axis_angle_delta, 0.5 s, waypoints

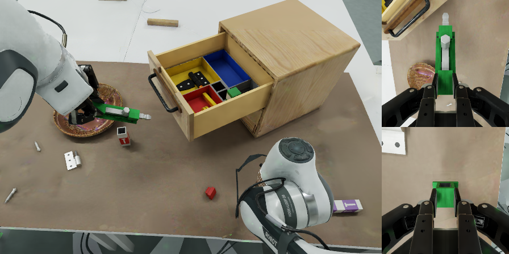R 275 -205 67, 2 0 -100, -99 12 -2, 24. L 372 236 394, 33 -8 -94, -94 0 -33, 25. Camera -2 -3 862, 57 3 -82, 5 -100 0

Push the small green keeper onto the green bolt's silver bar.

right position: 0.1 -0.4 1.5; rotation: -0.15 0.98 -0.08 1.1; gripper: 1.3
left position: 0.0 0.0 0.0; rotation: 0.14 0.82 0.56 0.1; gripper: 1.3
